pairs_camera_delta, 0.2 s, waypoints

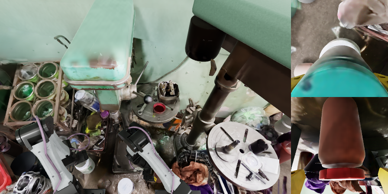R 65 469 939, 61 59 53, 14 -74 66, 94. L -423 389 915, -18 38 91, 87 -36 32, 74. Camera 1175, 2 -63 -77

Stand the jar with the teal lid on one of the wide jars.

R: position x=+20 y=+22 z=+25 rotation rx=+1.0 ry=-1.5 rz=+0.2 grip=+1 | L: position x=-2 y=+4 z=+13 rotation rx=+0.8 ry=-0.3 rz=+0.3 grip=-41
